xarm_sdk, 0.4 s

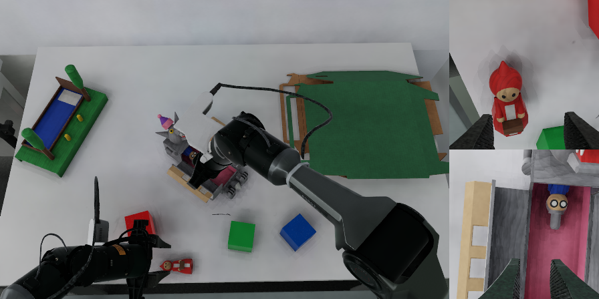R 320 47 100, 20 31 -93, 83 -56 -1, 22. L 135 126 56, 17 -50 -85, 98 -1 20, 47. Camera 4 -3 850, 42 1 -91, 0 -100 -1
right.set_servo_cartesian([319.6, 46.6, 99.8, -179.2, -21.8, 55.6])
right.set_gripper_position(203)
left.set_servo_cartesian([135.1, 126.0, 56.1, 166.9, 29.2, 83.2])
left.set_gripper_position(426)

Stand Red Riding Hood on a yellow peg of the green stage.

right.set_servo_cartesian([338.5, 39.4, 100.1, -180.1, -22.1, 53.0])
right.set_gripper_position(199)
left.set_servo_cartesian([126.1, 122.6, 39.2, 170.9, 28.1, 83.8])
left.set_gripper_position(430)
